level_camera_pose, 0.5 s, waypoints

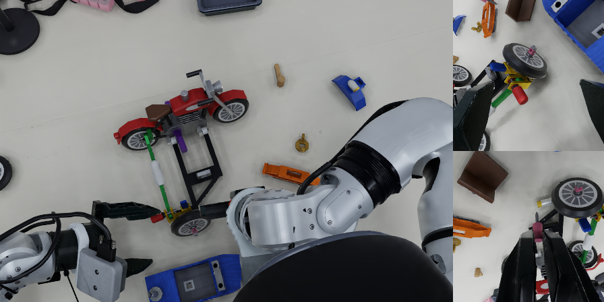R 14 580 124, -18 96 23, -97 -14 -19, 7. L -107 614 97, 81 55 22, -19 59 -78, 74. Camera 684, 0 94 34, 100 0 0
R504645281482596523403486481007 L473654274581555522481559422074

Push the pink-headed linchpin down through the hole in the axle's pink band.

R492648278490595529407501464000
